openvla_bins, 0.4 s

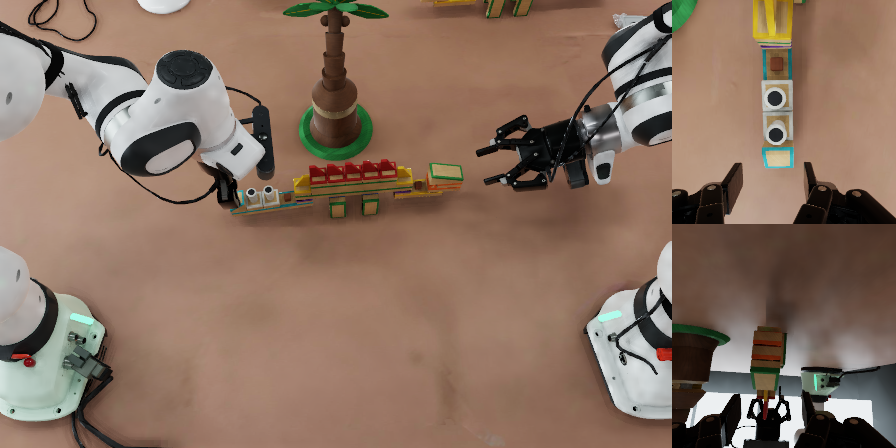R 273 -105 1047, -91 27 32, 16 93 -33, 55. L -190 -64 1053, 2 40 92, 13 91 -40, 55. Camera 1048, -2 -40 -92

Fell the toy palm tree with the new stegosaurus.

129 130 137 124 129 133 157 128 128 128 128 128 128 156
